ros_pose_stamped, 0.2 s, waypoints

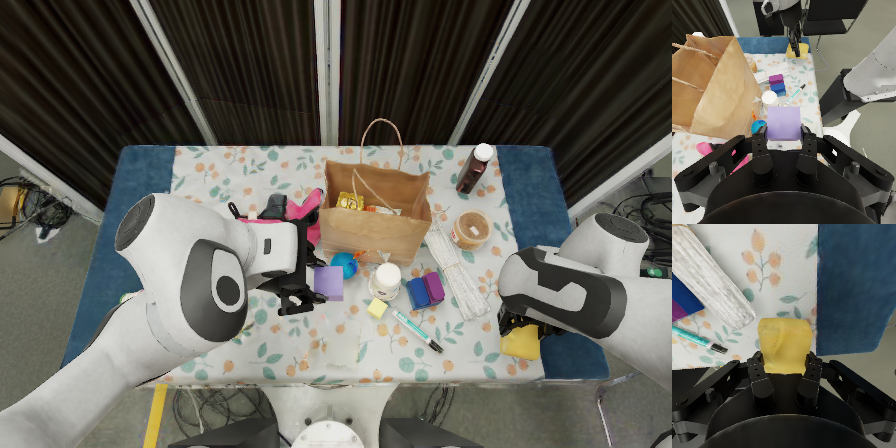R 281 -403 73, -33 8 -94, -15 -99 -3, 57. L 346 3 241, 1 -56 -83, -100 0 -1, 45. Camera 181 -35 883, 39 1 -92, 0 -100 -1
right_pose: {position: {x: 0.2806, y: -0.4026, z: 0.0735}, orientation: {x: -0.982, y: 0.074, z: 0.169, w: 0.029}}
right_gripper: {position: 0.0568}
left_pose: {position: {x: 0.3456, y: 0.0035, z: 0.2410}, orientation: {x: 0.677, y: -0.676, z: 0.209, w: 0.201}}
left_gripper: {position: 0.0451}

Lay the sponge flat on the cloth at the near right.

right_pose: {position: {x: 0.2800, y: -0.4150, z: 0.0216}, orientation: {x: -0.981, y: 0.064, z: 0.181, w: 0.014}}
right_gripper: {position: 0.0408}
left_pose: {position: {x: 0.3491, y: 0.0003, z: 0.2394}, orientation: {x: 0.681, y: -0.671, z: 0.206, w: 0.208}}
left_gripper: {position: 0.0256}
